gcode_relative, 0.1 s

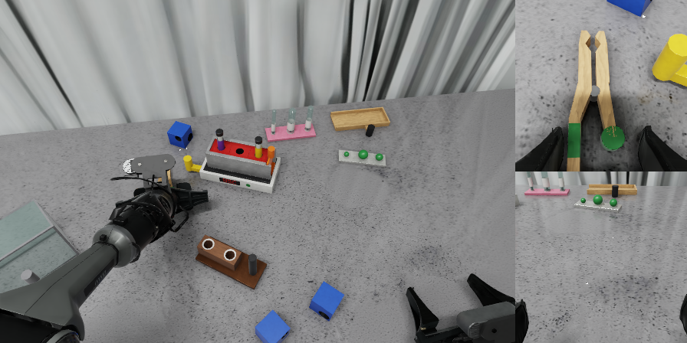R 179 -283 55, 97 6 -25, 7 -100 3, 100. L 462 177 15, 74 2 -67, 3 -100 1, 51. Camera 8 50 657, 60 -8 -80, -14 -99 0

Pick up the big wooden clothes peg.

T2 G91 G1 X0.3 Y-1.0 Z0.3 A-0.3 B-0.2 C-0.4 S48.9
